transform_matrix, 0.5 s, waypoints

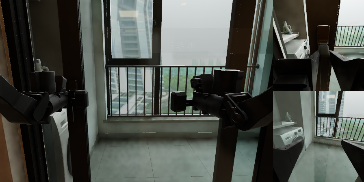R 423 -186 231, 96 26 -3, 26 -96 0, 86. L 483 263 219, 100 1 -5, 1 -100 -1, 18. Camera -139 6 365, 98 -2 -20, -2 -100 0
right matrix: 0.025 0.263 0.965 0.423 0.009 -0.965 0.262 -0.186 1.000 0.002 -0.026 0.231; gripper: 0.086
left matrix: 0.053 0.010 0.999 0.483 -0.011 -1.000 0.011 0.263 0.999 -0.011 -0.052 0.219; gripper: 0.018

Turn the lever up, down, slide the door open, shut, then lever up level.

right matrix: 0.023 0.271 0.962 0.423 0.015 -0.962 0.271 -0.186 1.000 0.008 -0.027 0.231
left matrix: 0.048 -0.001 0.999 0.483 0.022 -1.000 -0.002 0.279 0.999 0.022 -0.048 0.220; gripper: 0.002
